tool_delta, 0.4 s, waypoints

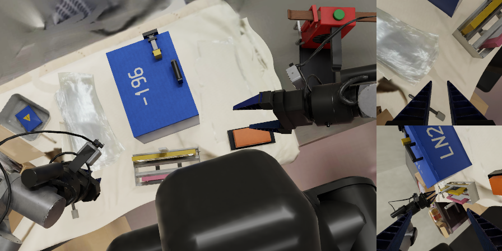R 134 895 172, -86 51 4, 48 83 -28, 99. L -250 1042 40, 25 94 23, 80 -6 -60, 29. Camera 1110, 0 99 17, 100 0 0

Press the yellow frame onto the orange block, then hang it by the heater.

R500500500500500500501 L550522501485507540499
